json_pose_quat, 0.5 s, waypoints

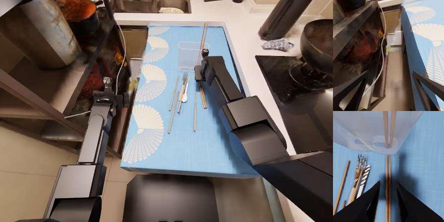R 701 -153 34, 42 1 -91, 3 -100 1, 36. L 609 272 26, 85 9 -52, 1 -99 -14, 99. Base. Camera 218 26 540, 50 0 -86, 0 -100 0
{"right": {"position": [0.701, -0.153, 0.034], "rotation": [0.000, 0.976, 0.017, 0.215], "gripper": 0.036}, "left": {"position": [0.609, 0.272, 0.026], "rotation": [0.065, -0.872, 0.029, -0.485], "gripper": 0.099}, "base": [0.000, 0.000, 0.000]}

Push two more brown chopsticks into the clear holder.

{"right": {"position": [0.701, -0.153, 0.012], "rotation": [0.000, 0.977, 0.017, 0.212], "gripper": 0.037}, "left": {"rotation": [0.065, -0.872, 0.028, -0.484]}}
